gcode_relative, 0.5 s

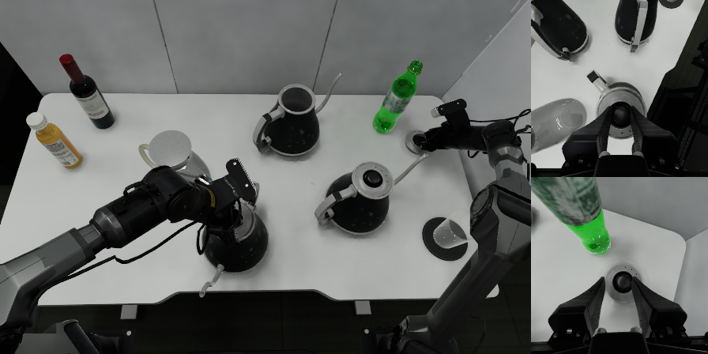R 524 -465 62, 55 28 -78, 42 -91 -3, 42. L 240 39 190, 19 -35 -92, -89 -46 0, 29. Camera -3 2 850, 45 -4 -89, 0 -100 4

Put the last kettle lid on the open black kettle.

T1 G91 G1 X0.4 Y1.1 Z0.1 A0.0 B-0.2 C0.0 S43.2
T2 G91 G1 X0.0 Y-0.2 Z0.3 A0.2 B-0.2 C0.2 S43.5
